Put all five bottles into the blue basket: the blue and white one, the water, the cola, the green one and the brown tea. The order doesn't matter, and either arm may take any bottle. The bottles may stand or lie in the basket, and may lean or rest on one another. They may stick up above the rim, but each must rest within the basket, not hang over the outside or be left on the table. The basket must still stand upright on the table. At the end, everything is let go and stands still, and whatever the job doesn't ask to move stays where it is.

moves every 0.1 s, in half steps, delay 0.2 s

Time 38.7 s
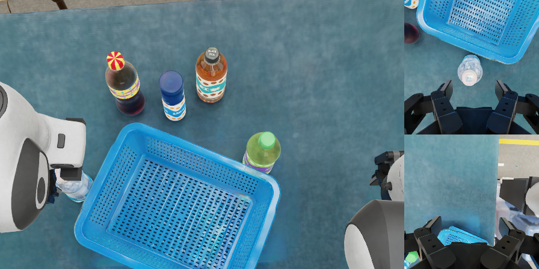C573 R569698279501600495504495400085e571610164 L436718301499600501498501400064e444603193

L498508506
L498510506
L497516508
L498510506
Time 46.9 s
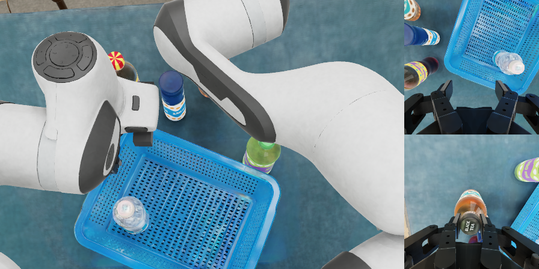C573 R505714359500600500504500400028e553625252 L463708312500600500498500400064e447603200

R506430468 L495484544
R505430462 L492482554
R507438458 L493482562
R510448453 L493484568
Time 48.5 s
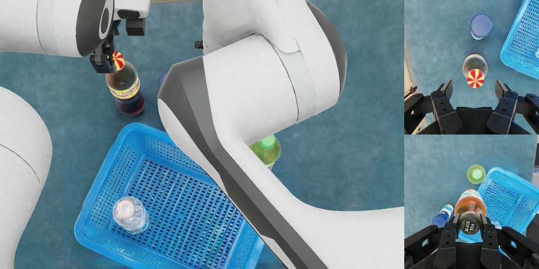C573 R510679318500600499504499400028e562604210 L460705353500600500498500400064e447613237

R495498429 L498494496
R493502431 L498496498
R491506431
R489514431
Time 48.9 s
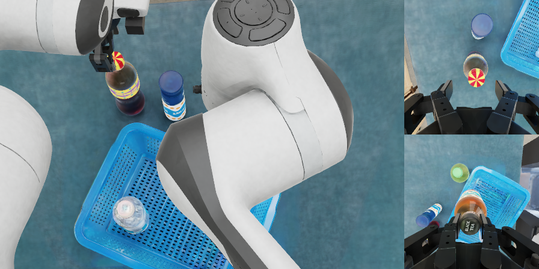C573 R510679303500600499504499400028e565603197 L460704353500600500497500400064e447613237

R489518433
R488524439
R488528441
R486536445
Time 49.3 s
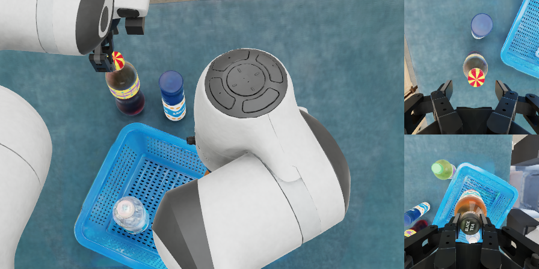C573 R508682289500600499504499400028e568604186 L460704353500600500497500400064e447613237

R486542449
R487548457
R489552461
R492558469
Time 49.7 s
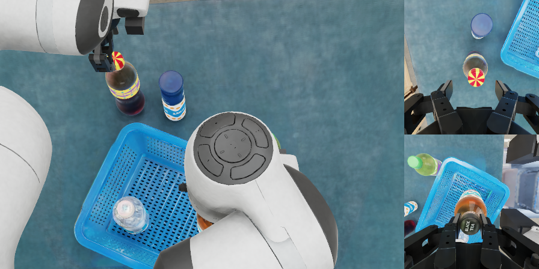C573 R505691277500600499504499400028e570605179 L460704353500600500497500400064e447613237

R492560475
R493564483
R493564489
R492538495
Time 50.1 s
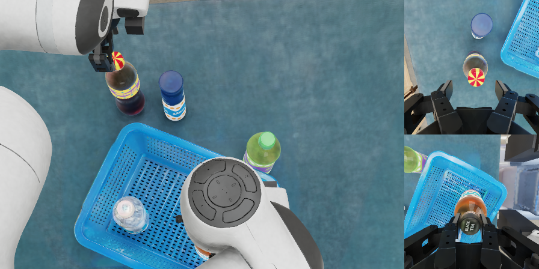C573 R504704271500600499504499400028e570605177 L460704353500600500497500400064e447613237

R494532500
R496530502
R496538500
R498534500
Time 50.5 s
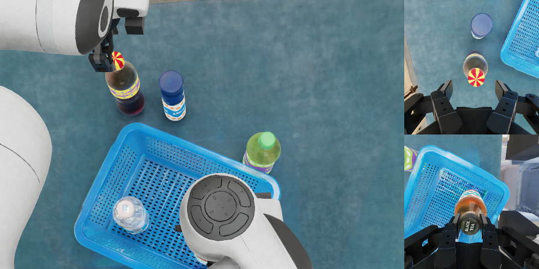C573 R504713269500600499504499400028e569605180 L460704353500600500497500400064e447613237

R496520502
R496518502
R498516502
R498512504
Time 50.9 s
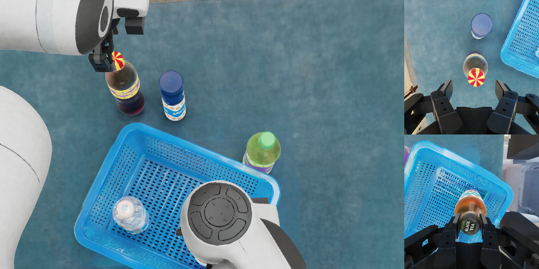C573 R503720269500600499504499400028e567604183 L460704353500600500497500400064e447613237

R498510504
R498512502
R498508502
R498506504
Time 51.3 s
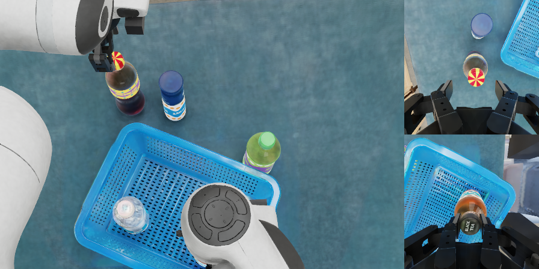C573 R503723269500600499504499400028e566604185 L460704353500600500497500400064e447613237

R498506504
R498504504
hold
hold
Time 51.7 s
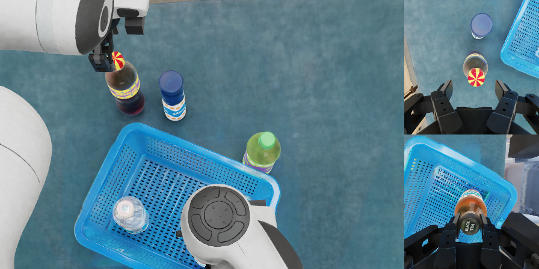C573 R503724269499600500504500400028e566604186 L460704353500600500497500400064e447613237

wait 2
R500502500500500500528 L502510496
R500502500500500500528 L503520492
R500488500500500500528 L502536494
R502474500500500500520 L500542498
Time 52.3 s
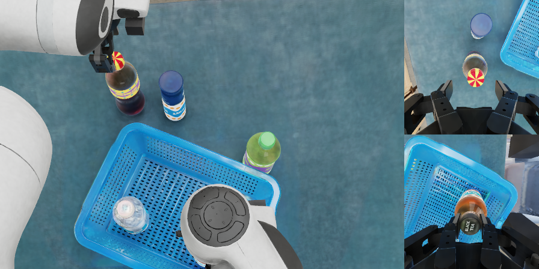C573 R503724269499600500504500400032e566604186 L460705353500600500497500400064e447613237

R507448509500498498510 L500536500
R513434515 L500526500
R522442534498500500508 L500512500500498500460
R527458544498500500508 L500508500500498500460
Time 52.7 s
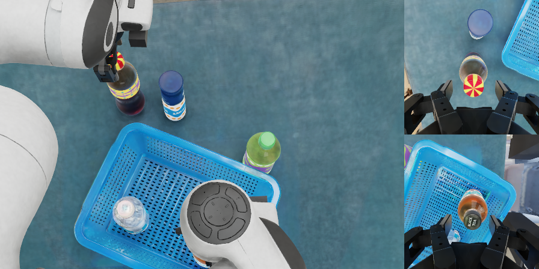C573 R504718271500600500505500400056e567604184 L460713352500600499497499400064e447614238

R534478555498500500508 L500504502500500500460
R530482554 L500502502502500500460
R530484554 L500486502502500500460
R532488555 L500472500500500500468
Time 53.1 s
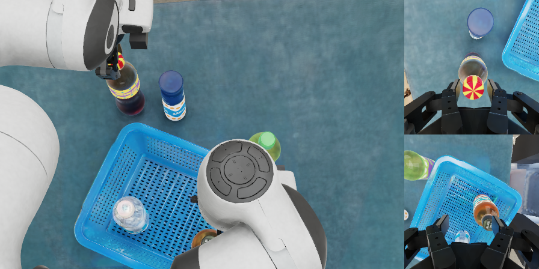C573 R509711281500600500504500400064e567604185 L460714352500600499498499400037e447614238

R530492550 L500444498500500500471
R529496546 L502422500500500500471
R520496534 L502432500500500500471
R518498531 L502438496
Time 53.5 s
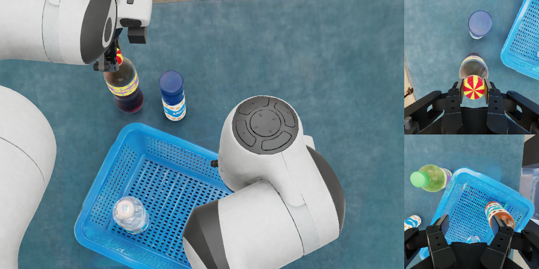C573 R516709292500600500504500400064e566603191 L460707352500600499497499400029e447613237

R518500531 L502438494
R521500538 L503422492
R514498525 L504442494
R516500529 L507452484
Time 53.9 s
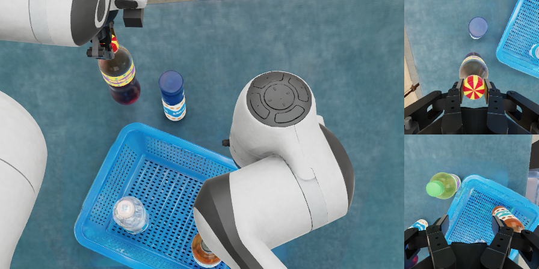C573 R520709299500600500504500400064e565603197 L460694352499600499497499400029e447612234

R521504538 L510452475
R521504538 L510448475
R521508538 L511454463
R517506537 L515472455
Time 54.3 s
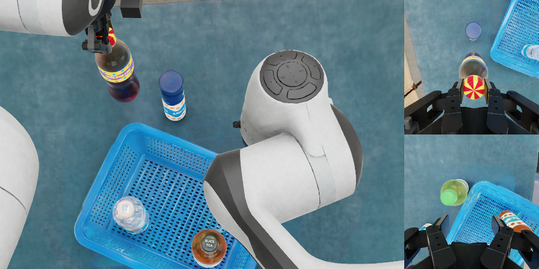C573 R524710306500600500504500400064e564603202 L461684348499600499497499400029e447610230

R523510542 L521476439
R521514538 L523472432
R510512521 L521486431
R507510513 L521498433
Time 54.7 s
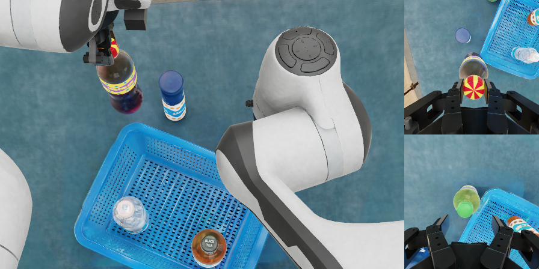C573 R528712313500600499504499400064e564604209 L463678340499600499497499400029e448607222

R504504504 L521506435
L521508435
R500494500 L519516437
R500496498 L518524441
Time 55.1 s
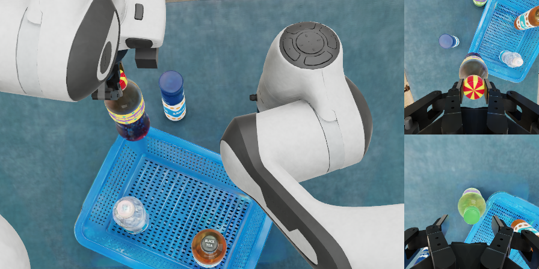C573 R530715317500600499504499400064e564604213 L467677326499600499497498400029e448604209

R500496498 L518534445
L518542451
L513550463
L510556471
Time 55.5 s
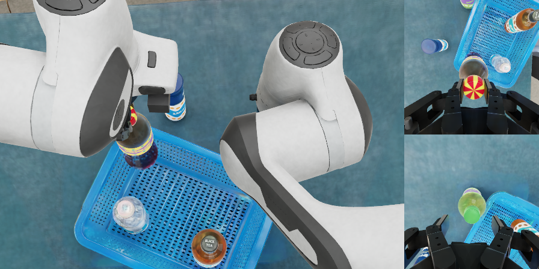C573 R530715317500600499504499400064e564604213 L471684312499600498497498400029e447603197

L507560482
L507562488
L504534496
L504530500
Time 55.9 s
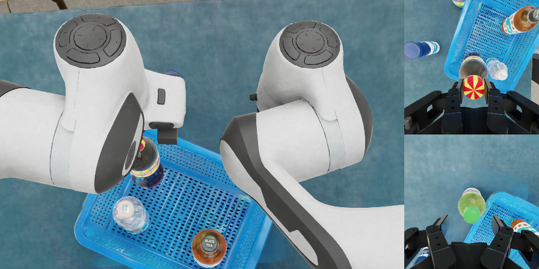C573 R530715317500600499504499400064e564604212 L473697306499600499497499400029e447603194

L504528502
L502536500
L502532500
L502518502
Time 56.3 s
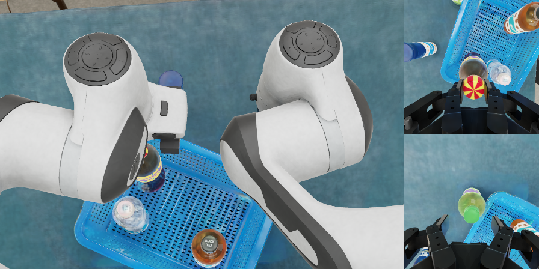C573 R530714317500600499504499400064e564604212 L473704306499600499497499400029e448603196

L502514502
L502514502
L502510502
L502508502
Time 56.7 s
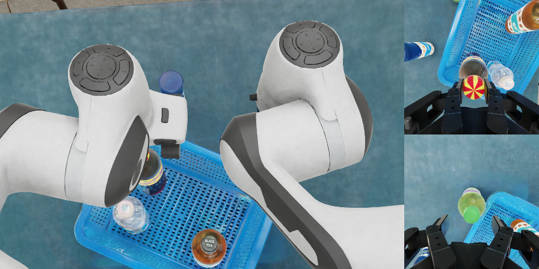C573 R530714317500600499504499400064e564604212 L473710306500600499497499400029e448603198

L502510500
L502508502
L502506502
L502504502
